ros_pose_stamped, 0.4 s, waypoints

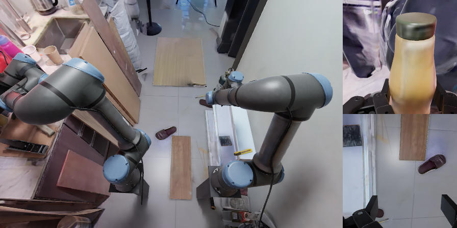R 520 -280 -163, 1 14 -99, -6 99 14, 83. L 197 879 175, -75 54 -38, 59 81 -1, 55. Camera -148 29 839, 50 1 -87, 4 -100 1
right_pose: {position: {x: 0.5205, y: -0.2800, z: -0.1626}, orientation: {x: -0.030, y: 0.997, z: 0.072, w: 0.008}}
right_gripper: {position: 0.0834}
left_pose: {position: {x: 0.1973, y: 0.8789, z: 0.1748}, orientation: {x: -0.261, y: -0.789, z: -0.167, w: 0.530}}
left_gripper: {position: 0.0553}

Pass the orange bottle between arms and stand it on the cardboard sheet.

right_pose: {position: {x: 0.4044, y: -0.3993, z: -0.2512}, orientation: {x: 0.291, y: 0.956, z: 0.042, w: -0.003}}
right_gripper: {position: 0.0838}
left_pose: {position: {x: 0.1974, y: 0.8788, z: 0.1748}, orientation: {x: -0.261, y: -0.789, z: -0.167, w: 0.530}}
left_gripper: {position: 0.0160}
